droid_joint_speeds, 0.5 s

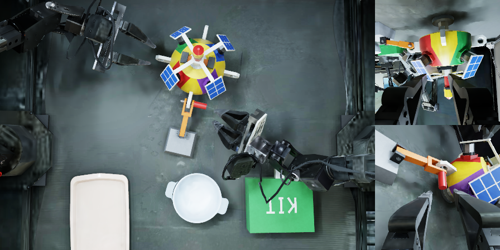R joints 8 11 54 51 -56 -68, 78 -59 82, 52 79 -31, 68 -16 72, 27. L joints 59 12 33 -86 66 136, 220 102 138, -29 -90 -32, 94 -33 8, 32. Camera -2 2 907, 8 1 -100, 0 -100 -1

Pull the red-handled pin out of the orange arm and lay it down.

[0.00, 0.00, 0.01, -0.01, 0.00, 0.01, 0.54, 0.04, 0.17, 0.04, -0.12, -0.03, 0.18, 0.44]
